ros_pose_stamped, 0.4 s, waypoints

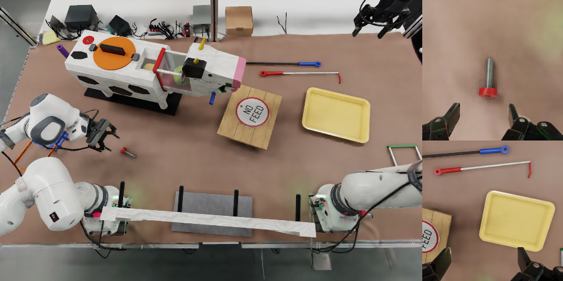R 533 -544 446, -8 5 -100, -7 -100 -4, 84. L 260 503 84, -16 -35 -92, -91 41 0, 63. Camera -85 10 1040, 35 2 -94, 0 -100 -2
right_pose: {position: {x: 0.5326, y: -0.5440, z: 0.4462}, orientation: {x: -0.998, y: 0.032, z: 0.041, w: 0.023}}
right_gripper: {position: 0.0842}
left_pose: {position: {x: 0.2604, y: 0.5029, z: 0.0843}, orientation: {x: 0.534, y: -0.823, z: 0.106, w: 0.163}}
left_gripper: {position: 0.0633}

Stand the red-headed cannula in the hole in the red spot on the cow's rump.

left_pose: {position: {x: 0.2522, y: 0.4827, z: 0.0325}, orientation: {x: 0.546, y: -0.816, z: 0.110, w: 0.157}}
left_gripper: {position: 0.0632}
